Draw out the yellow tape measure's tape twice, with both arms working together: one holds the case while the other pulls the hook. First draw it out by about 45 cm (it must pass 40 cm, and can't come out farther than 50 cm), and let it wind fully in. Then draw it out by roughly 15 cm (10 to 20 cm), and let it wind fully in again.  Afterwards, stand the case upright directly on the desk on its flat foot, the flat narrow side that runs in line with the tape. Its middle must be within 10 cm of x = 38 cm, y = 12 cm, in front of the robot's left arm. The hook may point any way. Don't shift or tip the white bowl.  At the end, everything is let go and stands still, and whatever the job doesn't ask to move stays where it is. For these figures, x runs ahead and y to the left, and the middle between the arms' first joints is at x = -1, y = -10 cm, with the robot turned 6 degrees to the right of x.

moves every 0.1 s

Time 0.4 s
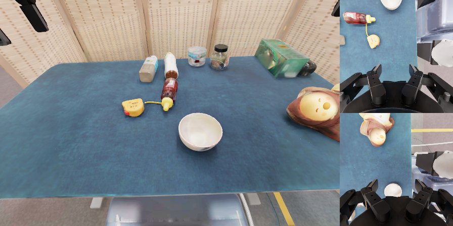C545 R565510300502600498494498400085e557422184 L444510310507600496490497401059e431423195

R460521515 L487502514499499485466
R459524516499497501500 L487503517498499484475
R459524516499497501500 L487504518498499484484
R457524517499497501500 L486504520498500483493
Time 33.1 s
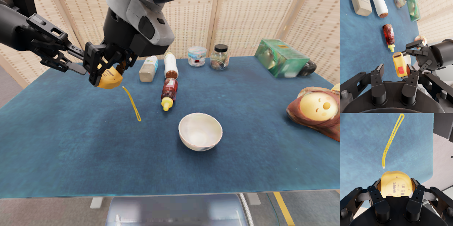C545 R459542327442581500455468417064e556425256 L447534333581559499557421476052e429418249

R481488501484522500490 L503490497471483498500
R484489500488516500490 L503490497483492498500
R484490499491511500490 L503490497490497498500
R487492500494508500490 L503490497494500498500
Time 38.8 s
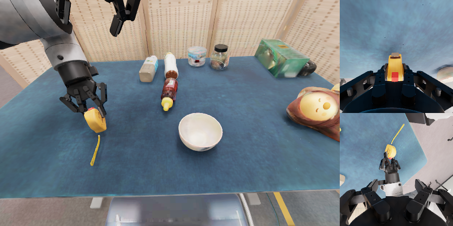C545 R463514327441581499441457432085e548417229 L443573322532577445592487536032e443433280

L498516505497501502490
L498515505
L499513505
L499514506
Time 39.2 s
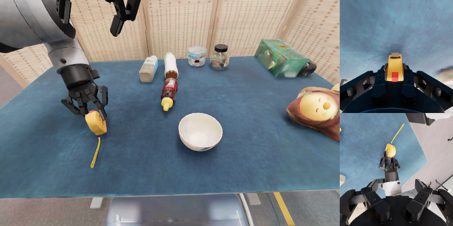C545 R463514327441581500441457432085e548417229 L442575321532576443593489536032e444435282

L499514507
L499513507
L499512507
L500511508
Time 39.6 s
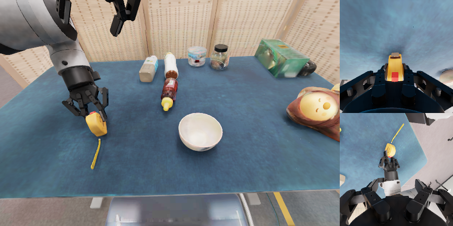C545 R463514327441581500441457432085e548417229 L442576321531576443593489536032e444436283

L500510508
L500509508
L500508507
L500507505
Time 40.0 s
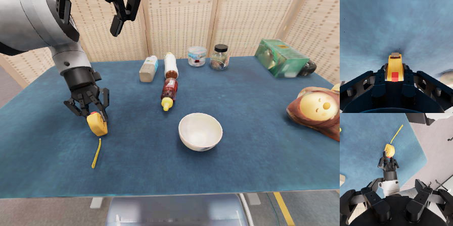C545 R463514327441581499441457432085e548417229 L442577322530576442593490536032e445437284

L501504503
L501502501
hold
hold
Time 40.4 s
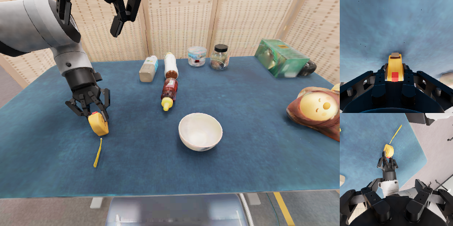C545 R463514327441581499441456432085e548417230 L442578323531576443593490536031e445438285

hold
hold
L500500500501500499537
L499499500500500499537
L498497501500500500537
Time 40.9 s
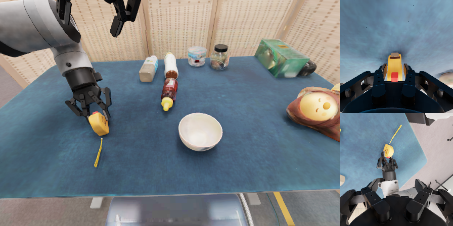C545 R463514327441581499441456432085e548417230 L443578323531576443593489536044e445438285

L497495501500500500529
L495486506500500500520
L492478510500500500512
L489466515
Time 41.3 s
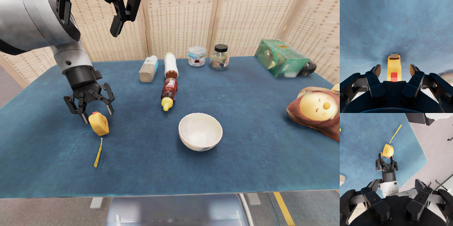C545 R463514327441581499441456432085e548417230 L442577326532577444592488536068e445438285

L486455516
L485452515
L485454512
L487463506497500502500
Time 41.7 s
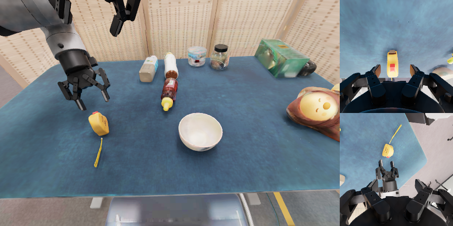C545 R463514327441581499441456432085e548417230 L440567332533577445592486535068e443436283

L489471501497500502500
L491480497496500503500
L492486494496500503500
L492488493496499503500
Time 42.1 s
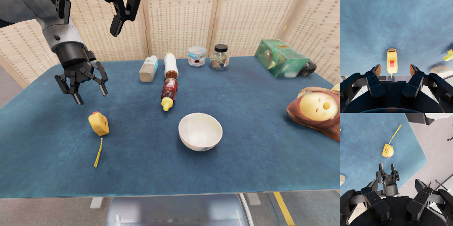C545 R463514327441581499441456432085e548417230 L439564334533577445593486535068e443435282

L492489493497499503500
L492489493497499503500
L492489493497499503500
L494489495497499502500
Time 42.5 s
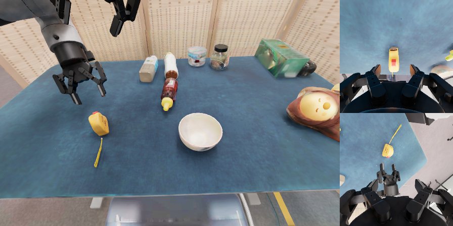C545 R463514327441581499441456432085e548417230 L438563332531576444593488535068e443435282

L496491497
L498494498
hold
hold
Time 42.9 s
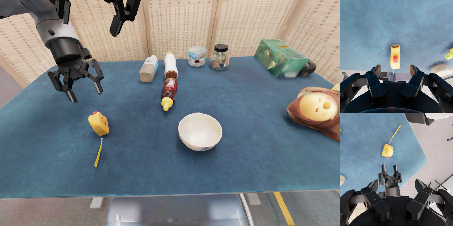C545 R462514327441581499441456432085e548417230 L437560332531576443593489536068e442434281

L502503500
L502503500
L502503500
L502503500
L501503500
L500503500
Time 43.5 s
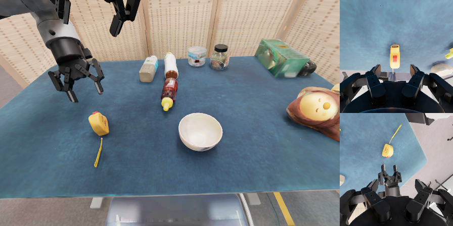C545 R462514327441581499441456432085e548417230 L437560332531576443593489536068e442434281

L500503500
L499502500
L500502500
hold
hold
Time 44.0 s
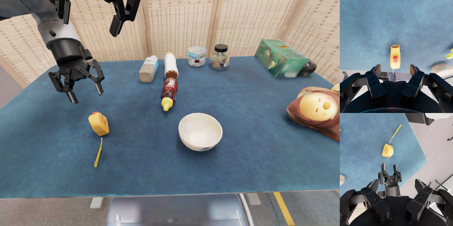C545 R462514327441581499441456432085e548417230 L437561332531576442593489536068e442434281

hold
hold
hold
hold
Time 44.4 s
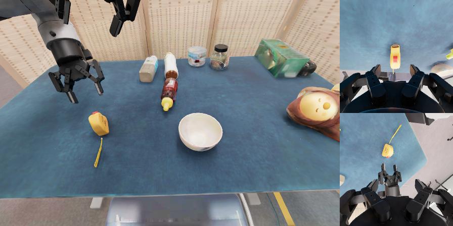C545 R462514327441581499441456432085e548417230 L437561332531576442593489536068e442434281

hold
hold
hold
hold
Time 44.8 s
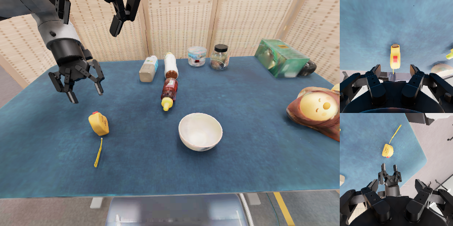C545 R462514327441581499441456432085e548417230 L437561332531576442593489536068e442434281

hold
hold
hold
hold
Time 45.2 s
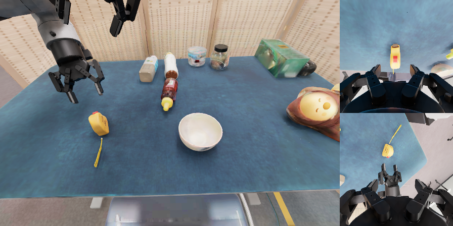C545 R462514327441581499441456432085e548417230 L437561332531576442593489536068e442434281

done
